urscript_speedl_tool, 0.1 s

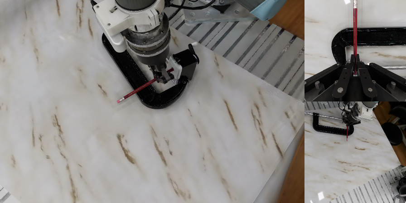R 42 695 468, 18 98 10, -50 0 86, 7. Camera 751, 3 87 50, 100 -4 0

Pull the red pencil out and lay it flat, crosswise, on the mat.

speedl(in_tool([0.001, 0.001, -0.017, 0.03, 0.47, 0.00]), a=5)
rq_move(255)
